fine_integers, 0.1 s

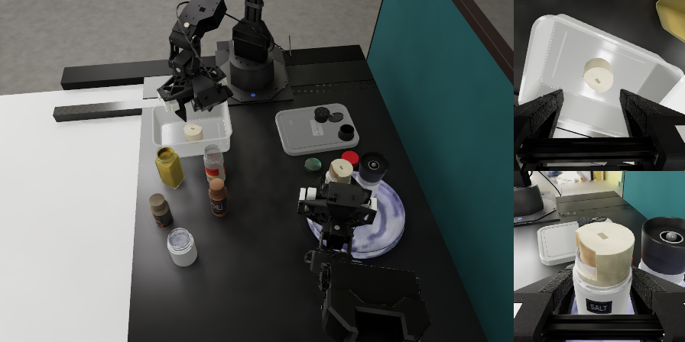R 134 10 102, 28 95 -12, 96 -29 0, 49. L -157 231 114, 0 0 -100, -91 -42 0, 58. Camera -98 -466 815, 7 59 -81, 99 -12 0
13376,1010,10223,-15240,-11386,-13476,4883,-15686,23148,11387,-26488,16870,31,5777

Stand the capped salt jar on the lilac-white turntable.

13676,1686,9645,-15142,-11344,-13558,632,-16825,24512,10055,-25717,18016,29,5899
